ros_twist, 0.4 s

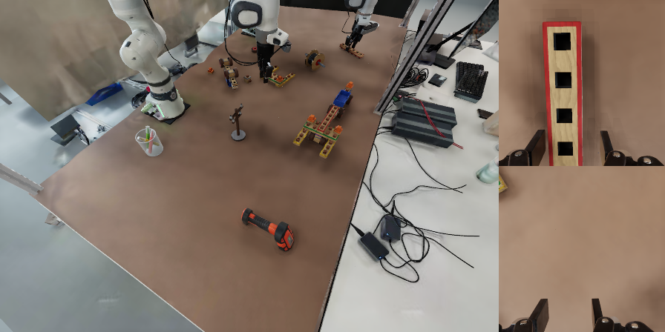R 423 -260 180, 0 0 -100, 75 -66 0, 45. L 686 547 30, -3 0 -100, -47 -88 1, 54. Camera 821 -1087 765, -29 48 -83, 87 49 -2

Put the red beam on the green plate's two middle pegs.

right_twist: {linear: {x: 0.000, y: 0.000, z: 0.000}, angular: {x: 0.00, y: 0.00, z: 0.00}}
right_gripper: {position: 0.045}
left_twist: {linear: {x: 0.001, y: -0.001, z: 0.000}, angular: {x: 0.00, y: 0.00, z: 0.00}}
left_gripper: {position: 0.054}
